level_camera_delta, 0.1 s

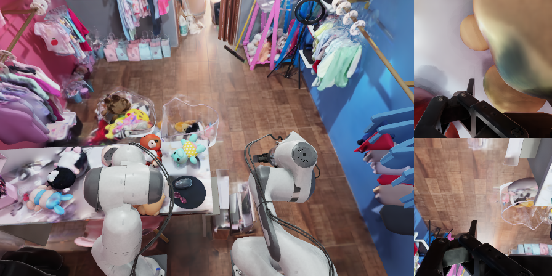R 249 859 498, -3 88 48, -100 0 -7, 88. L -389 1229 554, 7 100 5, -76 9 -64, 84. Camera 1270, 0 82 57, 100 0 0

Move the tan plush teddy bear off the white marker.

L493506498500500503459
